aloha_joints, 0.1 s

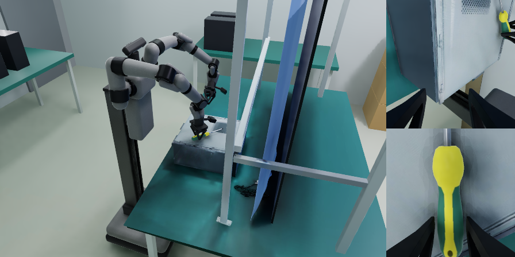R joints -95 -5 -114 -78 129 41 12, 325 53 183, -3 1 -100, 78 -63 -2, 34. L joints -69 78 -88 -77 80 53 -62, 276 371 237, 5 -72 -69, 5 -69 72, 45. Camera 774 -1207 1153, -29 77 -56, 93 36 0
[-1.211, 1.362, -1.533, -1.344, 1.401, 0.923, -1.088, 0.50, -1.666, -0.088, -1.998, -1.368, 2.247, 0.718, 0.208, 0.38]

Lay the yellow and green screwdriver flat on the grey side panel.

[-1.211, 1.362, -1.533, -1.344, 1.401, 0.923, -1.088, 0.50, -1.661, -0.091, -1.997, -1.362, 2.243, 0.709, 0.206, 0.46]
